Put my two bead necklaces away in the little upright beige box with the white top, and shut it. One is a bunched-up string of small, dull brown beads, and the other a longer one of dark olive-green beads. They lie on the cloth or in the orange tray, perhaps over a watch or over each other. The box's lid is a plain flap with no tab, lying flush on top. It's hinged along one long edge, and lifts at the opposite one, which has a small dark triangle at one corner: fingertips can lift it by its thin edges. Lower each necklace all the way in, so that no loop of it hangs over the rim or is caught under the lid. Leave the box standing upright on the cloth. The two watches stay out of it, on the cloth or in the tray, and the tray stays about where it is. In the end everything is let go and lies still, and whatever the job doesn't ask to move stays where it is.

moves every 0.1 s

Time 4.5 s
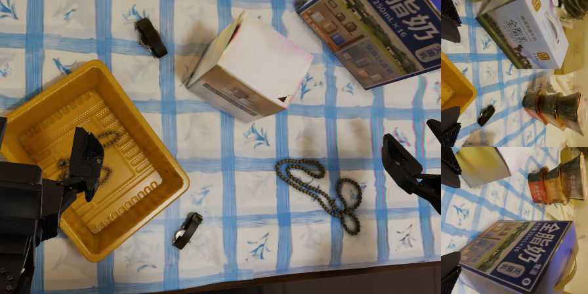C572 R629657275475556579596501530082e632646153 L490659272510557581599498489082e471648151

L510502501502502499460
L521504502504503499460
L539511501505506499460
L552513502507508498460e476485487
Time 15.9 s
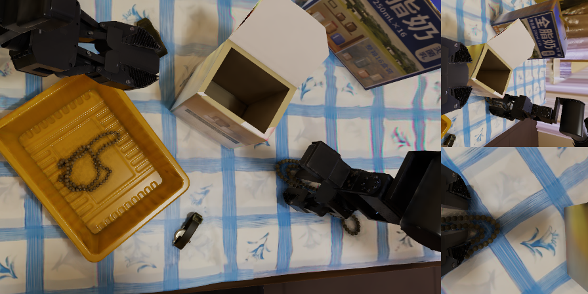C572 R606712248486598510555500583029e667619198 L524645287588547495495500400000e435614211

R500500500500500500471
R500500500500500500471
R500500500500500500480
R500500500500500500489
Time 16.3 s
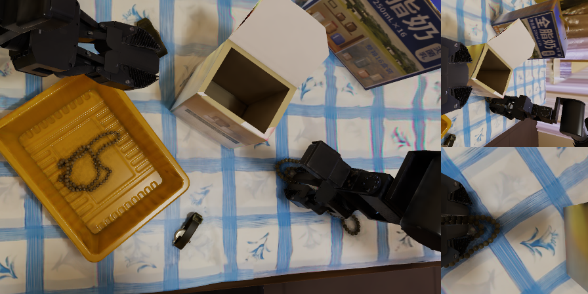C572 R606712248485598510555500583012e667619198 L524645287588547495495500400000e435614210

R500500500500500500489
R500500500500500500489
R502486499500502500490
R504473499501503501490
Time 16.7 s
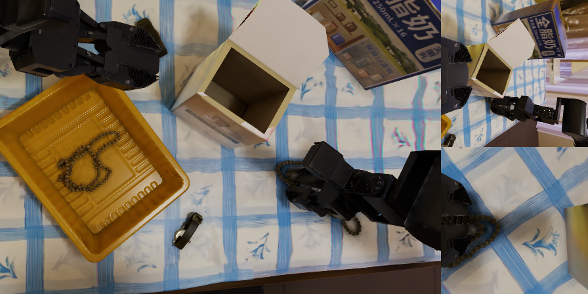C572 R607709247485598509557500582012e667618197 L524645287588547495495500400000e435614210

R507454503507513502490
R510444502511522503490
R513436501513527504490e523469462
R518431502514530504490e535437463
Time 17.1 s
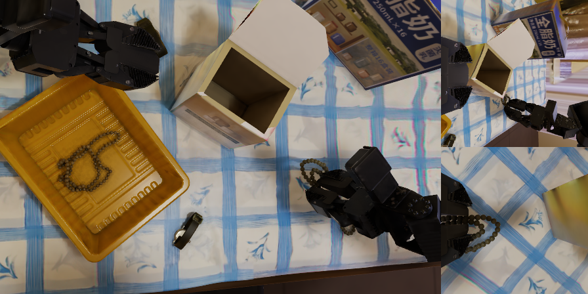C572 R609687247485595526578495562012e672614186 L524645287588547495495500400000e435614210

R520428502514532503490e527443459
R512432500513529503490
R501432505510524504490
R494430514509517503490
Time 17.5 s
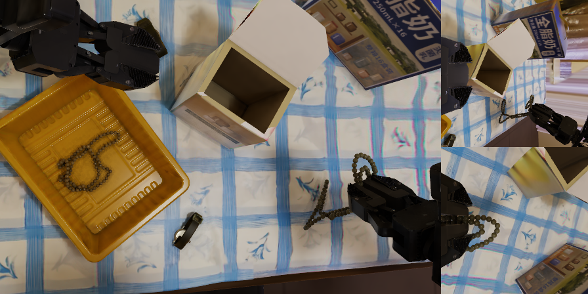C572 R612660249494590543596493528012e678599176 L524645287588547495495500400000e435614210

R485431523508512501490
R477431527507509500490e509426548
R475432529506508500490e500408549
R474432529506508500490
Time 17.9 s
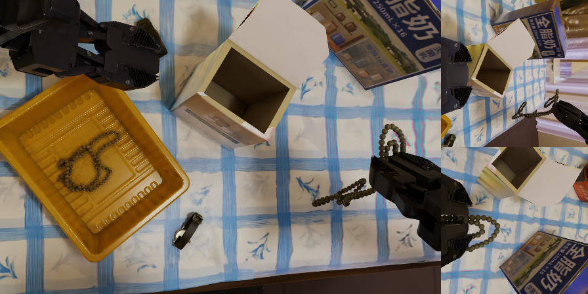C572 R603634258499587549599494512012e678572192 L524645287588547495495500400000e435614210

R473433531506508500490
R472433534507509501490
R466447539508511501490
R460461543508512501490
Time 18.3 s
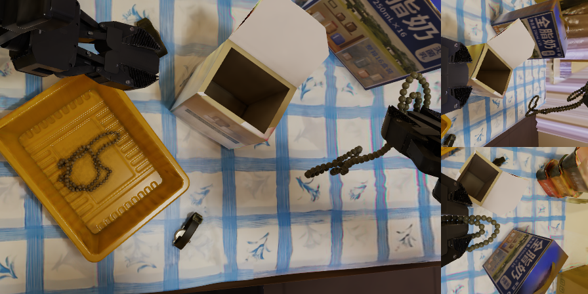C572 R591611271507583555600494496012e664541205 L524645287588547495495500400000e435614210

R456483543507512502490
R455494544507512502490
R457503540505511502490
R458503540505511502490e452509551
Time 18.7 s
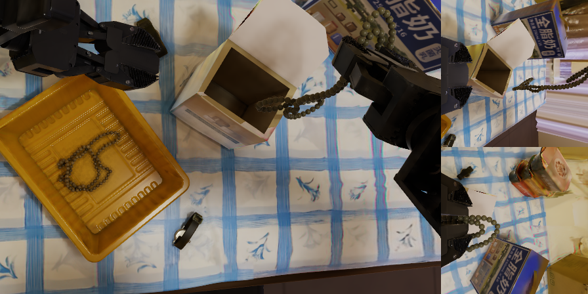C572 R574608289516577561598497479012e641529221 L524645287588547495495500400000e435614210

R469502529503508502490e471520542
R476505517501504503490
R488501508
R495500502
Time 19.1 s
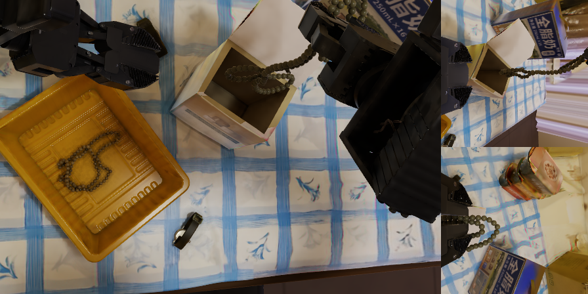C572 R567609295518576562596500473012e633533231 L524645287588547495495500400000e435614210

R498499500
hold
hold
hold
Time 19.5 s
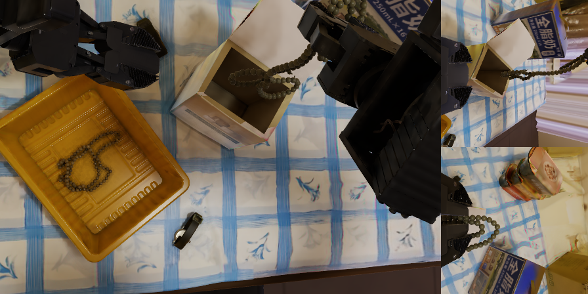C572 R566609295517576562596500473012e633533231 L524645287588547495495500400000e435614210

hold
R497513500500498500490
R495526501500496500490
R498540498498497499490e499523518
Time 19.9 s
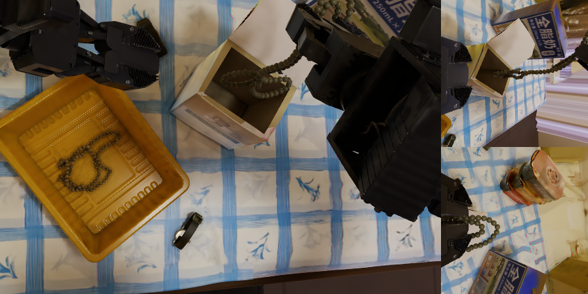C572 R565615296515576564597501476012e632536233 L524645287588547495495500400000e435614210

R501543497e498527521
R502546496
R501544497
R500544494
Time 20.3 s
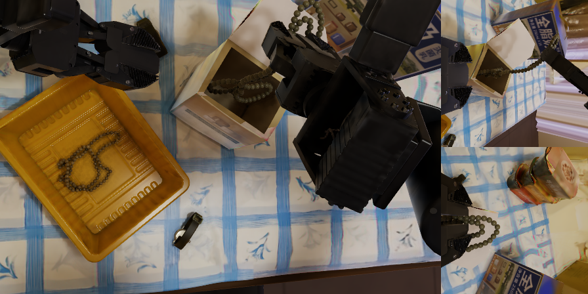C572 R564631296514576563597501476012e629545240 L524645287588547495495500400000e435614210

R499544492
R497543488
R496542486
R495542486497501500490
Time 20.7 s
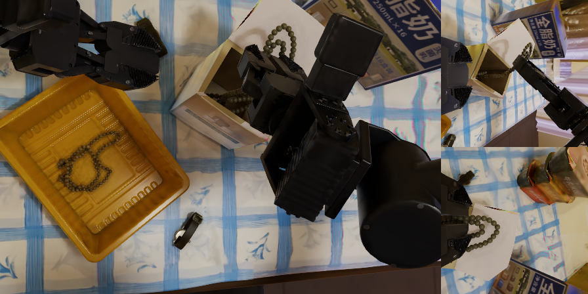C572 R562647292515577562597501476012e623552246 L524645287588547495495500400000e435614210

R496543487496501500490
R497542490494502501490
R498542490492502501490
R503539493490503502490
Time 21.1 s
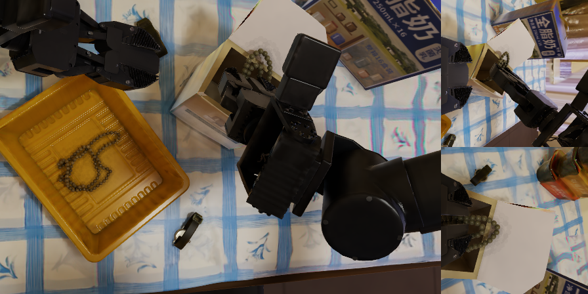C572 R561663288514582555597501474012e620563250 L524645287588547495495500400000e435614210

R506537494488503503490e518531502
R509532501490504503490e521530500
R509531504492503502490
R507527504494502502490
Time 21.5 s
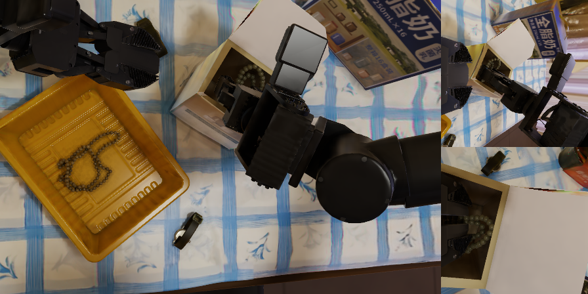C572 R563676288513589543596500470012e625572250 L524645287588547495495500400000e435614210

R508524504495502501490
R505514502
R503505501e504507499
R502501500e504505499
